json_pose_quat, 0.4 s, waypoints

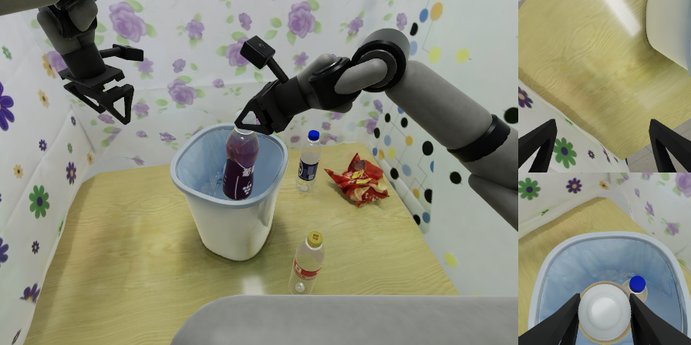R 477 87 407, 30 75 -58, 91 -41 -6, 40. L 520 365 389, 4 -3 -100, -51 -86 0, 76. Base. Camera 63 61 686, 70 0 -72, 0 -100 0
{"right": {"position": [0.477, 0.087, 0.407], "rotation": [0.270, -0.755, -0.472, -0.367], "gripper": 0.040}, "left": {"position": [0.520, 0.365, 0.389], "rotation": [0.006, 0.964, -0.264, 0.025], "gripper": 0.076}, "base": [0.000, 0.000, 0.000]}

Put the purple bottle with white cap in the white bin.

{"right": {"position": [0.474, 0.150, 0.284], "rotation": [0.232, -0.748, -0.527, -0.331], "gripper": 0.000}, "left": {"gripper": 0.077}}
